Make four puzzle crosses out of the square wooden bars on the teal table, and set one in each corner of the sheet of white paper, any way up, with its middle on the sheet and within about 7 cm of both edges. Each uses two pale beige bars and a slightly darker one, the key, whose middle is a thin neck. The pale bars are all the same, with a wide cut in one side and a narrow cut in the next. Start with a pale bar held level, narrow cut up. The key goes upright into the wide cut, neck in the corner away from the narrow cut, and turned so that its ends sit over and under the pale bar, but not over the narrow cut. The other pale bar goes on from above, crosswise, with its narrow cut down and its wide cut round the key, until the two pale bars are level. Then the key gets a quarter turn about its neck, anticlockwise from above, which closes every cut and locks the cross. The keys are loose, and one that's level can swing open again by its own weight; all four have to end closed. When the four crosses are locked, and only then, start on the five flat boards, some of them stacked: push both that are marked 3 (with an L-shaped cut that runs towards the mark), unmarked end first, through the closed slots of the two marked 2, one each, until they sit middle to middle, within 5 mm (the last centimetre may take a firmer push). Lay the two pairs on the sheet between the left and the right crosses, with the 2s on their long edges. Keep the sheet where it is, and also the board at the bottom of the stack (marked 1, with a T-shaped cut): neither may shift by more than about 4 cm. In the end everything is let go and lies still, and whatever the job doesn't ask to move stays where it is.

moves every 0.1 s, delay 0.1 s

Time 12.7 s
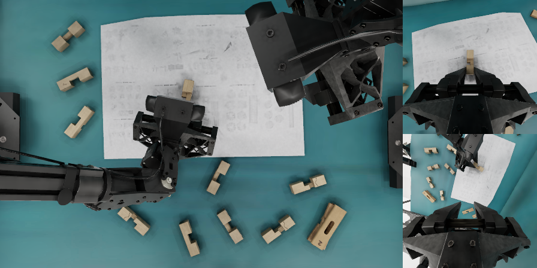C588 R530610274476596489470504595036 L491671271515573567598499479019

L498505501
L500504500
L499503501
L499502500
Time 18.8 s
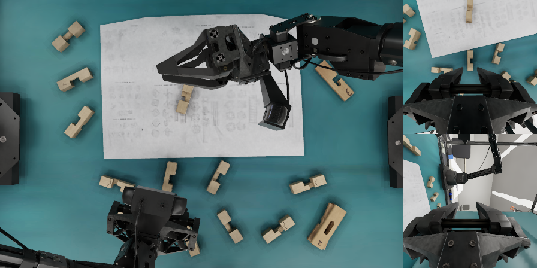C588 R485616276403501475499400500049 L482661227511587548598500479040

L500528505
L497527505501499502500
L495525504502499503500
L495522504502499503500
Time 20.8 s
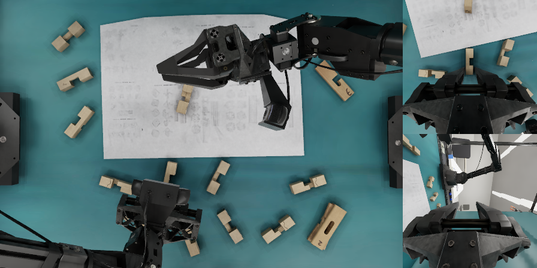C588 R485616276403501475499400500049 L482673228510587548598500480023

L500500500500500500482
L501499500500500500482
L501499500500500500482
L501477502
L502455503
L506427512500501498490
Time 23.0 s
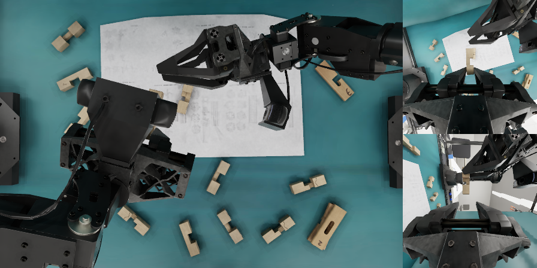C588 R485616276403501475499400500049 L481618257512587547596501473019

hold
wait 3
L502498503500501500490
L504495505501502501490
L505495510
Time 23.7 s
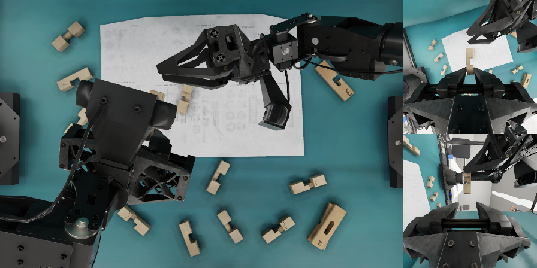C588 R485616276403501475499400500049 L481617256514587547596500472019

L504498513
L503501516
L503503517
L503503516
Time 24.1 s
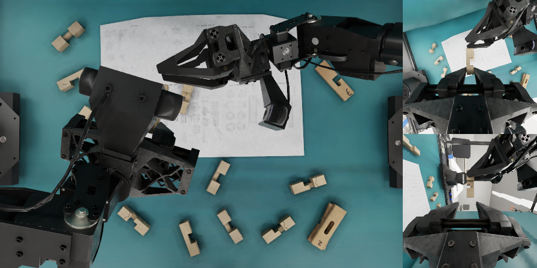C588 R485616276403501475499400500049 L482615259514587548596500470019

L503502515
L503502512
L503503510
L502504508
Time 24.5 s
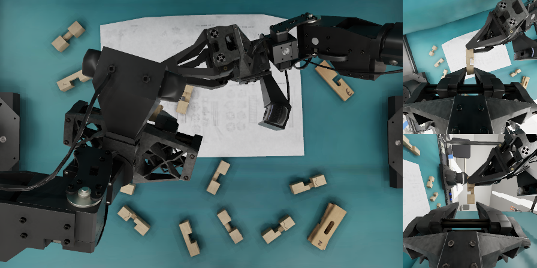C588 R485616276403501475499400500049 L483615263515587548596500471019

L501504506
R500500500500500500460 L501505505
R500500500500500500460 L501504504
R500501500500500500465 L501505504
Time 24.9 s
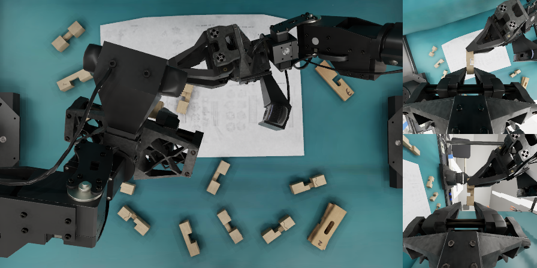C588 R485615276403500475500400500020 L484615264515587547596500471019

R500504500500500499482 L501505504
R500504500500500499482 L501505504
R499503499500500500482 L501504504
R499502499 L500504503
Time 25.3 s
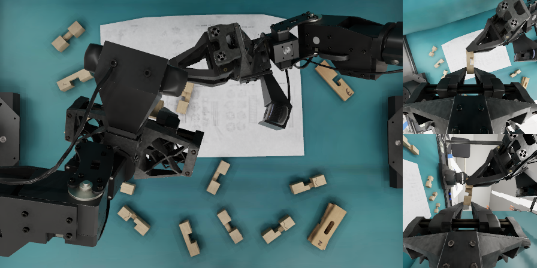C588 R485615277403500475500400500020 L484615264515587548596500471019

R499502498 L501503502
R500501498 L500502501
R500500498
R500500497
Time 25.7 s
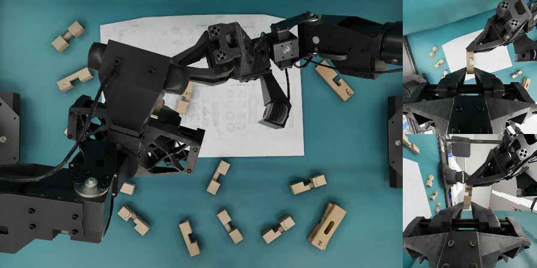C588 R485616277403500476500400500019 L484616265514587548596501471019

R500500497
R500499497
R499500497
R500499497
R499499497
R499499497
R499499497
R499499497
R500499498
R500499498 L500500500500500500518
R500499498 L500500500500500500518
R500499498 L500500500500500500515
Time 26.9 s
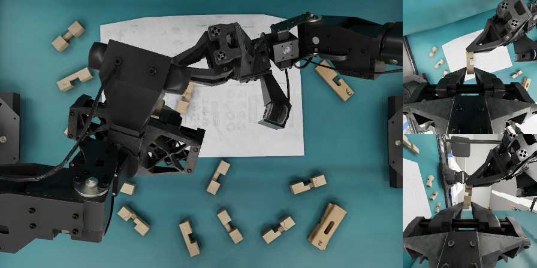C588 R485615276403500475500400500019 L484616265514587548596501471027

R501500508
R502500513500503499490
R501500512
R501500509
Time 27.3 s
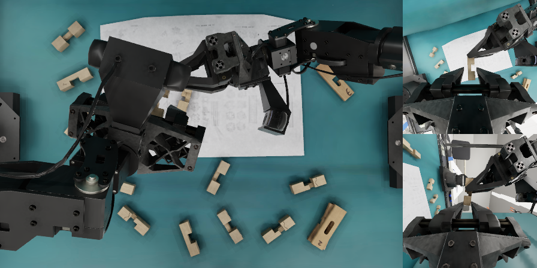C588 R485616274404500474499400500019 L484616266514587548596501471035

R500499505 L499488485499500498500
R500499502 L497476472499500496500
R494503481494490495490 L503454477497502487500
R489507461487480489490 L510436489496503479500
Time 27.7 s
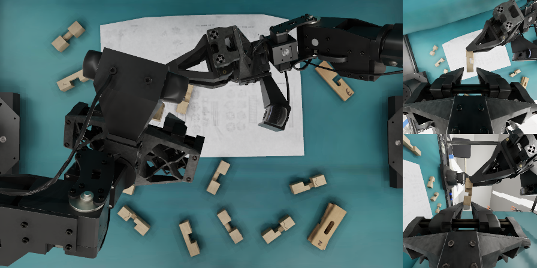C588 R485616275404501474498400502019 L484612261515587548596499471035

R488518440483472479490 L511435505496502477500
R490528426483467472490 L509444511497501480500
R496538427487468464490 L504466509499501488500
R501543433491471459490 L501482505499500494500
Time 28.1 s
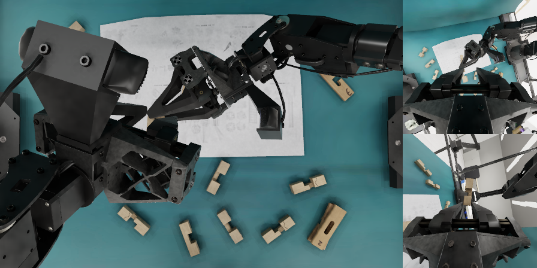C588 R481622258419515444468408521019 L488594260535583543592477469035

R506549447497478455490 L499491502
R510553457503482453490 L499493501
R511555470510490453490 L499494501
R510556480515496453490 L499494501
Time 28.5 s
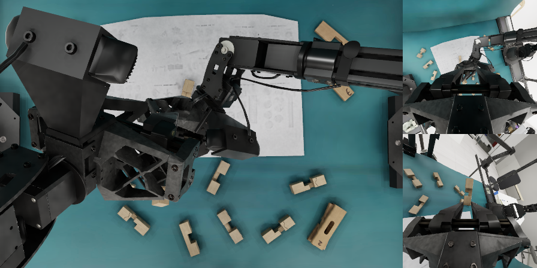C588 R483641239458551425415450514019 L488592261537582543592475469035

R506557493522504457490 L499495501
R504558501526509460490 L499496501
R501556505523508473490 L500498501
R499553504517505484490
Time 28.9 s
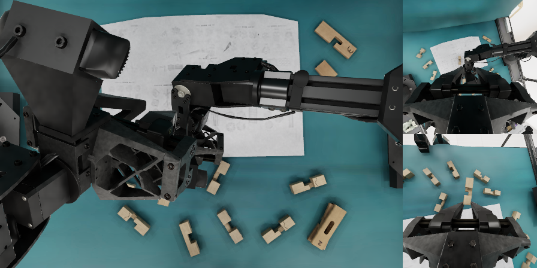C588 R485658239484579441402493517019 L488591261538582542591474469035

R499537502509501494490
R498522500504500499490
R498510497
R498507496
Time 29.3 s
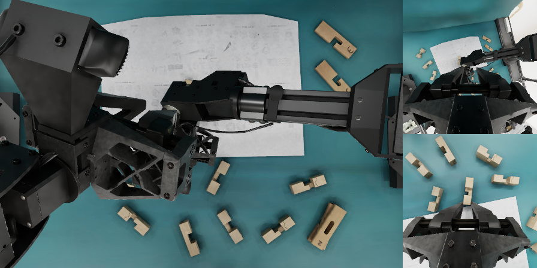C588 R485670241490586450402501521019 L488591261538582542591473469035

R499506495
R500506495
R500504495
R500503495
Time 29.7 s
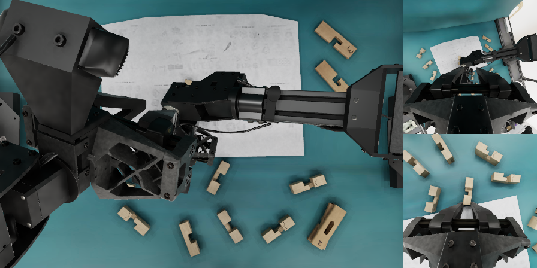C588 R485672241490586451402501522019 L488591261538582542591473469035

R500502494
R500501494
R500501494
R500501494
R500501495
R500500497
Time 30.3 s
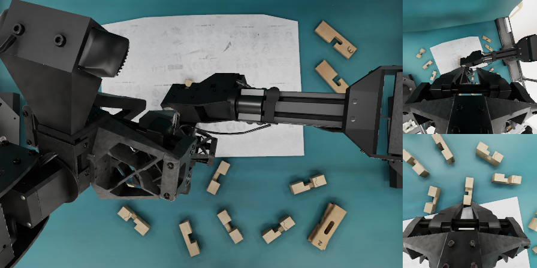C588 R485672240490586451402500521019 L488591261538582542591473469035

hold
hold
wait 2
R501500499500499500516
R501501500500500500516
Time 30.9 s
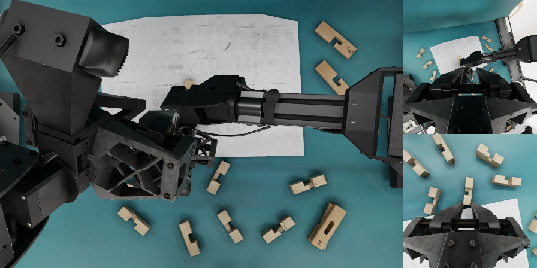C588 R485672240490586451402500520020 L488591261538582542591473469035

R500501500500500499513
hold
hold
hold
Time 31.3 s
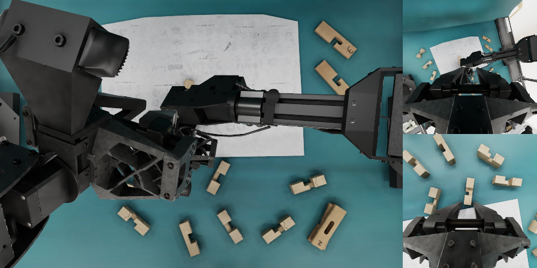C588 R485672240490586450402500520034 L488591261538582542591473469035

hold
R495483496499502502500
R490465492498503504500
R470451474492509513500 L495501524513499501500
R451442459486515523500 L490501547525497502500
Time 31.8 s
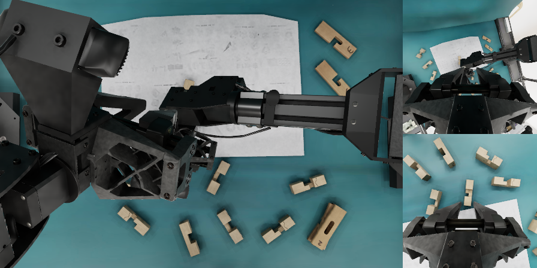C588 R482668237486584448403499524034 L488591263539580545591474468035

R439441453482523527500 L483496569539498505500
R436442454480528528500 L478492579548499508500
R440446466480534524500 L478485572552503511514
R444450477480539521500 L480481562553507513514
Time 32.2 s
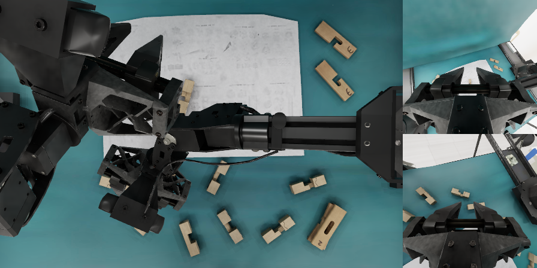C588 R463654223451566443416481550034 L483589285535555576592493462038

R454459495482544514500 L486481542552512517508
R464468507483547509500 L490483528551515519500
R482483517486548501500 L496491509549518522500
R496496522487548495500 L500498498547520525500
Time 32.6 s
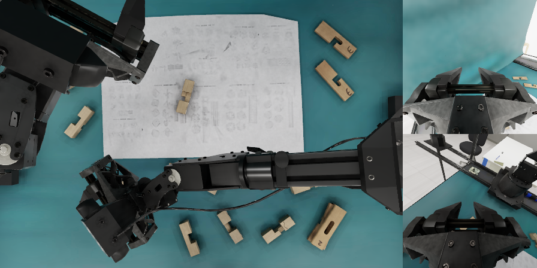C588 R447646221418547468456484589034 L479582301543507590584533458048

R516512523489546487500 L503512482543523527500
R530521522491544482500 L504523473540524529500
R541526515492538479500 L502539462537526531500
R546525508493531479500 L499551456536528533500
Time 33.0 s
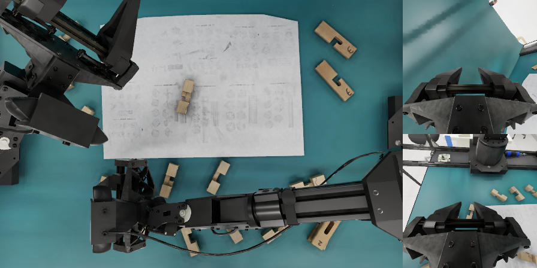C588 R453655228421560508509498600034 L479584296568480570557576467048

R531511503496518487500 L492564452532528534500
R514497502499507495500 L486572449528528533500
R502488503 L483565457521522527500
R500486503 L483555466515518522500
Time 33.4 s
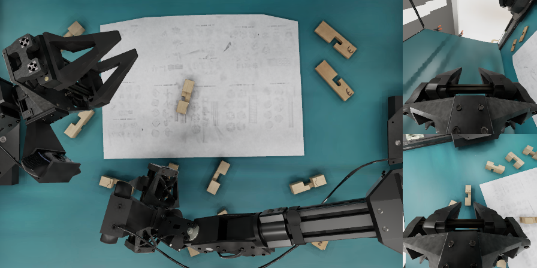C588 R463663228435573520530500596034 L475606278594490532513599494048

R499486504 L489534481507510512500
R499486504 L494520493502504506500
R498488503 L497510498
R499494503 L498508500
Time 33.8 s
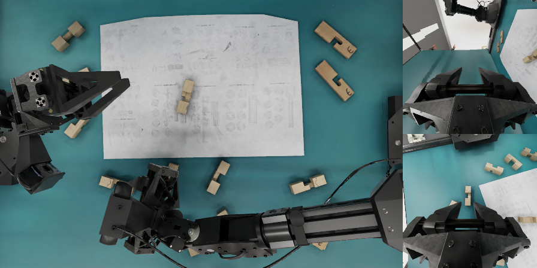C588 R463660228434572520529500596034 L473612273597497523503600503048

R499497503 L498509501497499501500
R500499503 L498509501497499501500
R500500503 L499507500
L499506500
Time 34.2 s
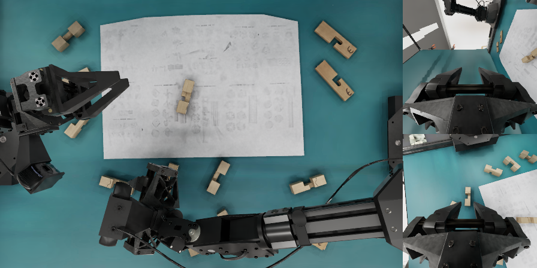C588 R463660229433572520529500596034 L473613274597497523503600501048

L499504500
hold
hold
hold
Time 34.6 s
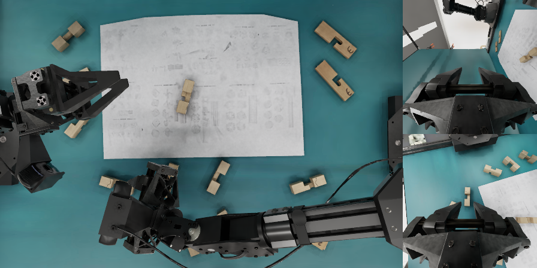C588 R463660229433572520529500596034 L472614274597498524502600500048

hold
R495509498500501500500
R491518497
R491524497
R496530497
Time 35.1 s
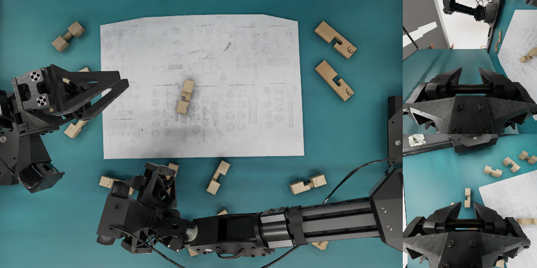C588 R461662229433571521530500595034 L472614274597498524502600500048

R498527497
R498525497
R499521497
R499518498
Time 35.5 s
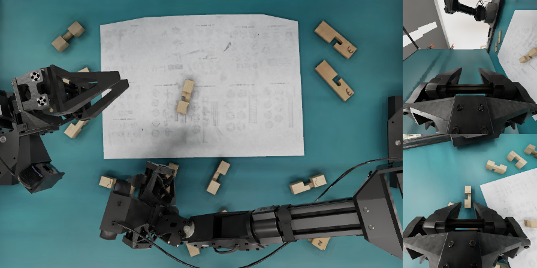C588 R461667229433571521530500595034 L472614274597498524502600500048

R499515497
R500514498
R500511498
R499509498
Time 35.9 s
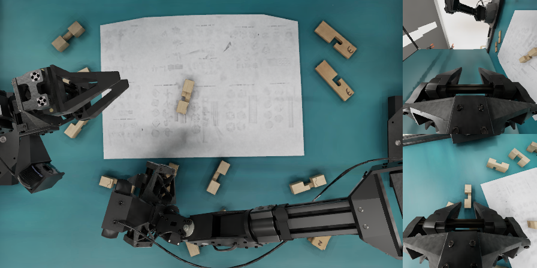C588 R460669229433571521530500595034 L472614274597498524502600500048

R500509498
R500510498
R500507498
R500504499
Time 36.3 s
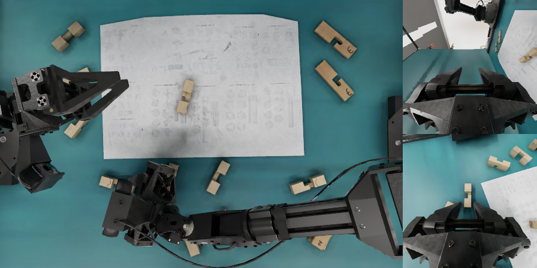C588 R461671229434572521530499595034 L472614274597498524502600500048

R499501498
hold
hold
hold
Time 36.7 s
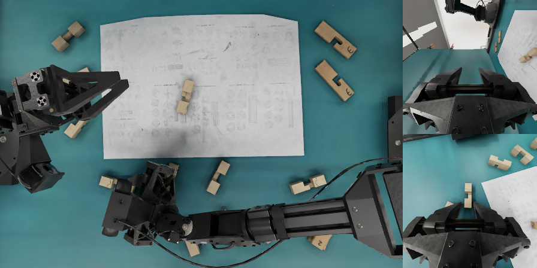C588 R460672229434572521530500595034 L472614274597498524502600500048

hold
R500500499500501500467
R500500499500501500467
R501501500500500500481
R501500499500500500483
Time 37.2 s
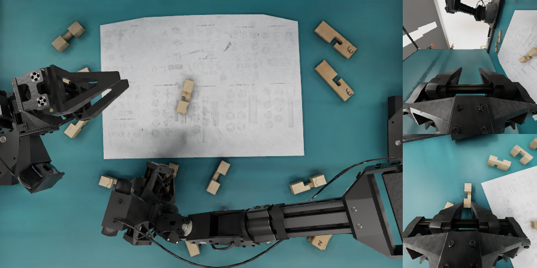C588 R460671229434572522531500595019 L472614274597498524502600500048

R501500499500500500483
R501500500500500500483
R502479502500501500490
R503457504
R513432514500507501490 L512501503500500501500
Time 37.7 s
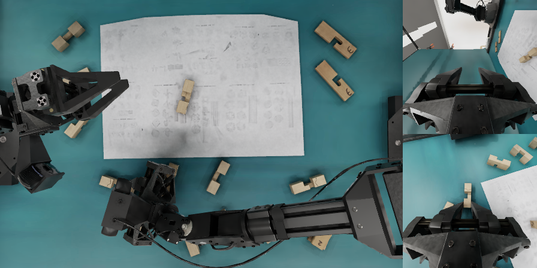C588 R461670229435572522531499595019 L472614274597498524502600500048

R522417525500512502490 L523502507500499502500
R535418534500516502490 L528501510
R543424539500517501490 L527499510500499501500
R551432542499519500490 L518497507
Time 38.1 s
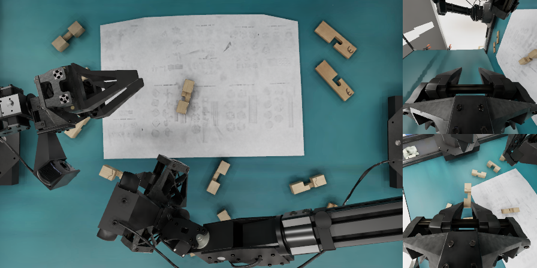C588 R469645236437572531543499590019 L479617275597501524499600500048

R555438546499520500490 L509496505
R557445548500520500490 L504495504
R558450547500520500490 L503494503
R539465543500515500490 L503494504
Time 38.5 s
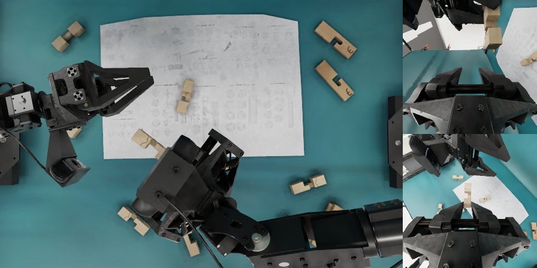C588 R488624249446572544562499578019 L481617275597502524498600500048

R519478539500510500490 L502494504
R506492526500505500490 L501496503
R503498514 L501497502
R502500505
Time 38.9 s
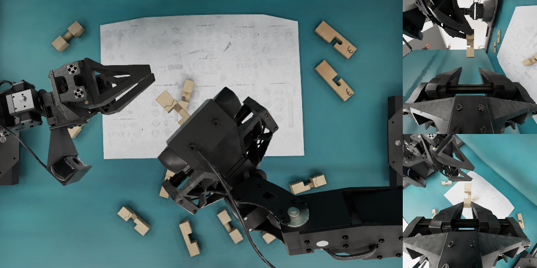C588 R495617260451571550571501570019 L482616276597502525498600500048

R502500503
R502500502
R502500502
R501500502
R501500502
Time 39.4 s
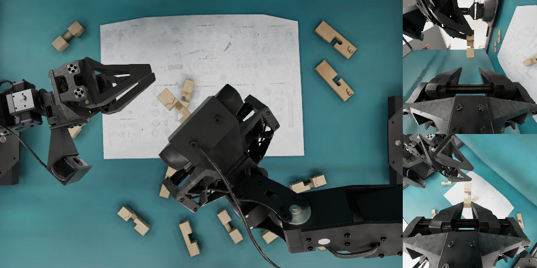C588 R495617260451571550571500570019 L482616276597501525499600500048

R500500502
R500500502
R500501502
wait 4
R499499504500498501490
R498498507500495503490
R493497512500496503490
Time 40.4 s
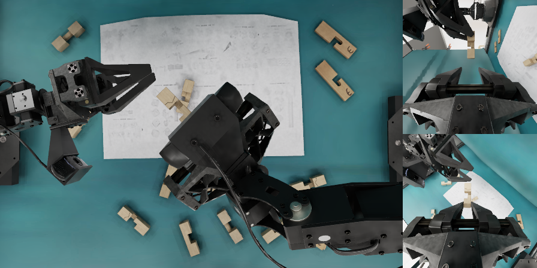C588 R495617261449571548569501572019 L482616276597501525499600500048

R488497514
R487499512
R486500509
R486500506
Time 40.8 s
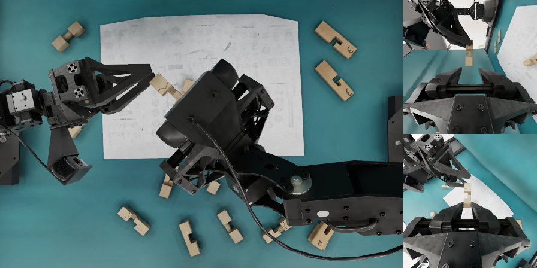C588 R492616266447570548568502573019 L482616276597501525499600500048

R487501506
R489501504
R490501503
R492501501
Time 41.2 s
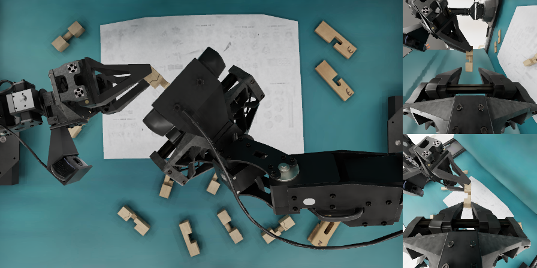C588 R490616268447570548568502573019 L482616276597501525499600500048

R493500500
R495501499 L500500499500500500460
R495501499 L500500499500500500460
R496500498 L500501499500500500465
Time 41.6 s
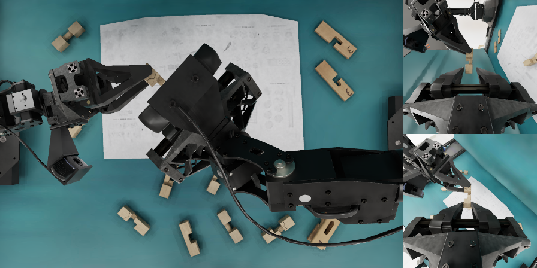C588 R489616269447570548568502573019 L482616276597501525499600500027

R496500499 L500500500500500500482
R496500498 L500501500500500500482
R496500498 L500500499500500500482
R497500496 L500501498
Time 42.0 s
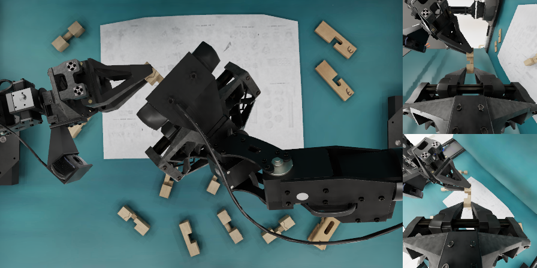C588 R489616269448570548569502573019 L482616277597501526499600499019

R497500496 L500500498
R497500496 L500500497
R497500497 L500500497
R497500496 L501500498
R498500497 L501500497
R498500497 L501500497
R498500497 L501500497
R498500497 L501500497
R498500497 L501500498
R498500497 L501500498
R498500497 L501500497
R498500497 L501500497
R498500497500499500518 L501500497
R498500497500499500518 L501500497
R498500497500499500515 L501500498
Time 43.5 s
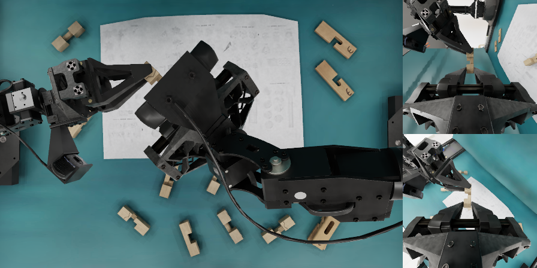C588 R488616269447570548568502573034 L482616276597501525499600499019

hold
R502500500 L500500502
R502500500 L499500502
L500500502
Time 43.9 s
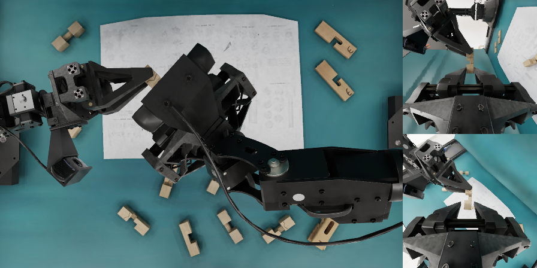C588 R488616269447570548568502573036 L482616276597501525499600499019

R510495491 L499507502489494500490
R519490483 L498514501477488500490
R524487479 L494527492464483502490
R525486481 L490536485456481504490
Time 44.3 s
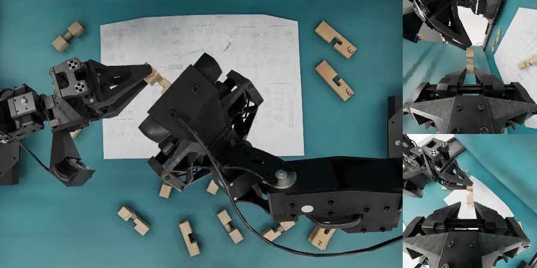C588 R490615265447570548568501573036 L481618277594506533500598483019

R518492489 L483547475451480507490
R511496497 L479552467450480508490
R506499502 L473554453450481510490
R505500504 L468555445451481512490
